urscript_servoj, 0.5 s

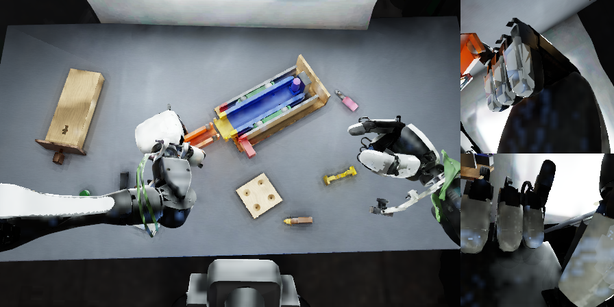R joints -88 -51 61 16 74 51, 374 -213 213, 31 75 59, -84 -7 54, 51, tips 38 110 71, 40 35 79, 25 72 4, 39 72 -9, 55 69 -26. L joints 37 -77 51 -94 -81 107, 428 114 52, 38 -66 -65, 86 51 -1, 38, tips 29 -101 70, 31 -39 72, 17 -69 6, 32 -69 -7, 46 -70 -20. Camera 155 8 867, 29 2 -96, 0 -100 -2
servoj([-1.5402, -0.8831, 1.0670, 0.2829, 1.2873, 0.8873]) # right
rq_move(125) # right
set_thumb([0.038, 0.110, 0.071]) # right
set_index([0.040, 0.035, 0.079]) # right
set_middle([0.025, 0.072, 0.004]) # right
set_ring([0.039, 0.072, -0.009]) # right
set_little([0.055, 0.069, -0.026]) # right
servoj([0.6409, -1.3503, 0.8908, -1.6449, -1.4170, 1.8734]) # left
rq_move(154) # left
set_thumb([0.029, -0.101, 0.070]) # left
set_index([0.031, -0.039, 0.072]) # left
set_middle([0.017, -0.069, 0.006]) # left
set_ring([0.032, -0.069, -0.007]) # left
set_little([0.046, -0.070, -0.020]) # left

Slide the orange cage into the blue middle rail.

rq_move(107) # right
set_index([0.040, 0.036, 0.078]) # right
servoj([0.6221, -1.3753, 0.9097, -1.6535, -1.4206, 1.8756]) # left
rq_move(255) # left
